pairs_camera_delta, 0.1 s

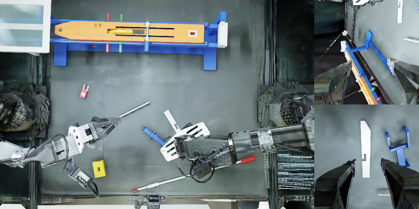R 77 104 777, -1 1 100, -85 53 -2, 39. L -111 48 594, 82 -26 51, -45 24 86, 60. Camera 839, 0 -2 -100

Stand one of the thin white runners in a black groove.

R: position x=+2 y=+0 z=+5 rotation rx=-0.3 ry=+0.6 rz=+0.7 grip=+1 | L: position x=-1 y=+1 z=+2 rotation rx=+0.6 ry=-0.4 rz=+0.5 grip=+1
